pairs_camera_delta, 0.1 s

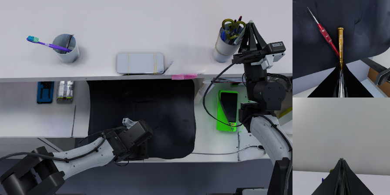R 279 -185 768, -16 -98 -11, 98 -17 13, 7. L -13 191 1010, 35 26 90, 93 -12 -33, 6. Camera 1049, 1 -36 -93

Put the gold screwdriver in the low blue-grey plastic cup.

R: position x=-9 y=+14 z=+51 rotation rx=-3.5 ry=+0.5 rz=-0.3 grip=-4 | L: position x=+5 y=-10 z=-16 rotation rx=+1.0 ry=+1.4 rz=-0.5 grip=-5
